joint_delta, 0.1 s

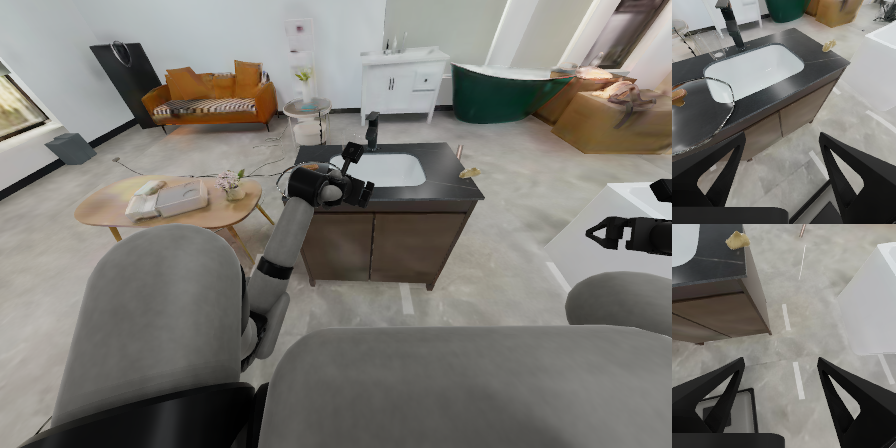R joints 25 45 65 -125 29 77 -39, 389 -556 155, 66 -14 -74, -21 -98 0, 89. L joints -6 15 -18 -133 11 71 -11, 569 22 179, 68 -48 -55, -57 -82 -1, 89. Torso joints 589. Base. Camera 63 62 553, 70 4 -72, 1 -100 -5

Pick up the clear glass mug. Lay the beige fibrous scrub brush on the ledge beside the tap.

B510503500
